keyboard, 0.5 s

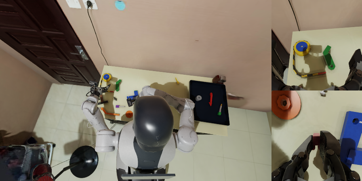R -24 1168 291, -47 86 -17, -29 3 96, 12. L -285 971 429, 27 24 93, 96 -1 -27, 121. Camera 1227, -1 94 34, 100 1 0

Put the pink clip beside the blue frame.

R> a3 f9 x12
